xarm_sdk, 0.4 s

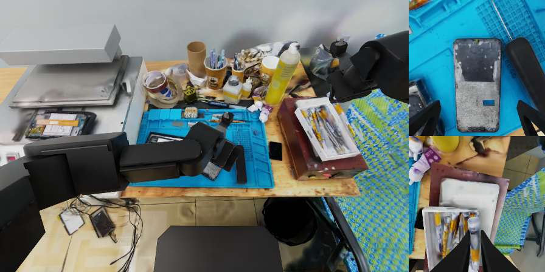R 560 -311 181, 24 -11 -97, 21 -97 16, 13. L 461 10 51, 24 -15 -96, -52 -86 0, 91. Base. Camera 221 24 561, 51 4 -86, 1 -100 -4
right.set_servo_cartesian([560.0, -311.4, 180.6, 170.7, -12.0, 14.0])
right.set_gripper_position(108)
left.set_servo_cartesian([460.7, 10.3, 51.3, 179.8, -16.1, -31.0])
left.set_gripper_position(775)
base.move(0.0, 0.0, 0.0)

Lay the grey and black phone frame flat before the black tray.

right.set_servo_cartesian([560.0, -311.5, 180.6, 170.6, -12.1, 14.0])
right.set_gripper_position(0)
left.set_servo_cartesian([466.2, 12.6, 35.5, 180.4, -16.3, -31.5])
left.set_gripper_position(789)
base.move(-0.3, 0.0, 0.0)
